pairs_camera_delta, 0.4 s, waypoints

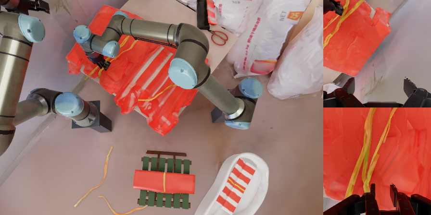R -345 -238 1125, 1 28 96, 91 39 -12, 30. L -547 -425 841, -4 -20 98, -99 10 -2, 87. Camera 1514, -1 -28 -96

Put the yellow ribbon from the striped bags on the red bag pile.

R: position x=+122 y=+14 z=-45 rotation rx=-0.2 ry=-7.2 rz=-25.0 grip=+1
